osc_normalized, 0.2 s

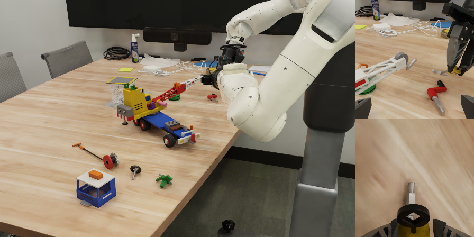R 409 -433 86, 18 43 -89, 57 69 45, 21. L 384 -236 152, 47 -84 -26, -87 -49 0, 70. Camera 47 1043 529, 33 -86 -38, -93 -36 -1

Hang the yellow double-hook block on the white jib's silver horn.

[0.034, 0.030, 0.040, 0.062, 0.149, -0.318, 0.79, 0.000, 0.000, 0.000, 0.000, 0.000, 0.000, -0.55]
